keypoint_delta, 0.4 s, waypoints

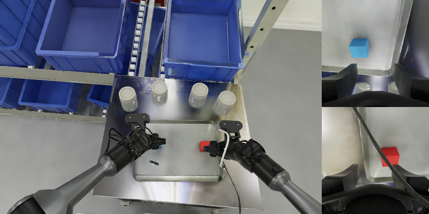R 229 727 219, -5 93 36, -100 -7 2, 61. L -55 719 244, 7 92 38, -100 8 -2, 61. Camera 819, 1 88 48, 100 -1 0

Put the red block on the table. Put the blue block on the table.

R479493522509505476517513478 L534495517488506468479514479
